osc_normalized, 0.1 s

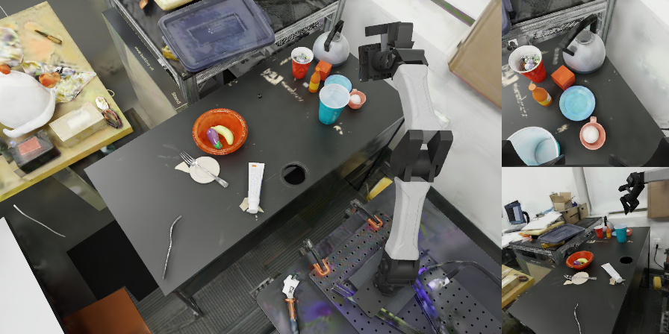R 453 -378 191, 60 -34 -72, -48 -88 2, 51. Camera 100 398 1071, 35 -30 -89, -64 -77 1

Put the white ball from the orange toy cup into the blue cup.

[-0.007, -0.011, -0.036, 0.004, 0.013, -0.009, -0.36]
